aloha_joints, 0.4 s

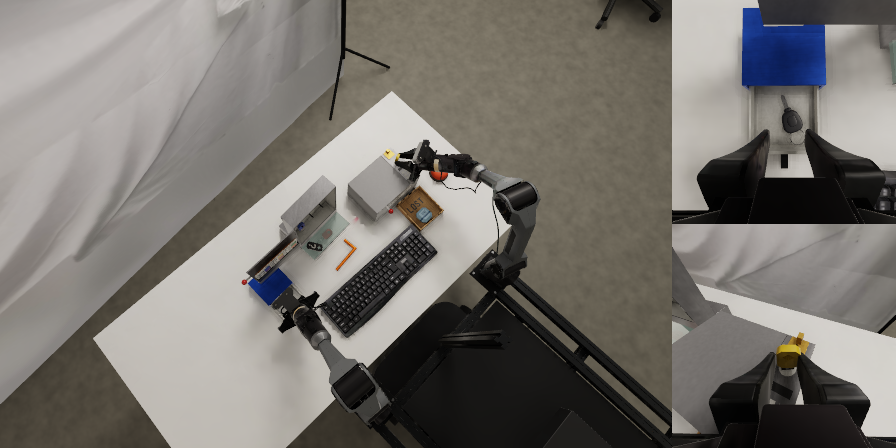R joints -28 114 -62 -78 -37 52, 494 -326 125, 79 36 -49, 41 -91 -1, 25. L joints -6 102 -53 6 24 -12, 374 281 56, 37 2 -93, 3 -100 -1, 42. Camera 189 252 1434, 21 -19 -96, -68 -73 -1
[-0.096, 1.777, -0.918, 0.113, 0.415, -0.201, 0.42, -0.492, 1.993, -1.082, -1.370, -0.638, 0.900, 0.25]

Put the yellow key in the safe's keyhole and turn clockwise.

[-0.096, 1.777, -0.918, 0.113, 0.415, -0.201, 0.43, -0.318, 1.910, -0.936, -0.596, -0.401, 0.437, 0.15]
